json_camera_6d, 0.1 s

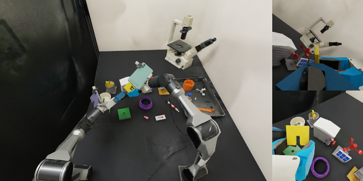R -25 2 852, -57 16 81, 59 -61 53, 67. L -90 -5 811, 56 -64 52, 53 -20 -82, 33. Camera 858, -1 -66 -75
{"right": {"position": [-0.025, 0.002, 0.852], "rotation": [-0.574, -0.780, -0.249, 0.592, -0.606, 0.531], "gripper": 0.067}, "left": {"position": [-0.090, -0.005, 0.811], "rotation": [-0.632, -0.741, -0.225, 0.531, -0.202, -0.823], "gripper": 0.033}}

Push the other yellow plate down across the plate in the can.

{"right": {"position": [-0.025, 0.002, 0.852], "rotation": [-0.574, -0.780, -0.250, 0.593, -0.606, 0.531], "gripper": 0.058}, "left": {"position": [-0.096, 0.004, 0.807], "rotation": [-0.629, -0.746, -0.219, 0.533, -0.208, -0.820], "gripper": 0.033}}
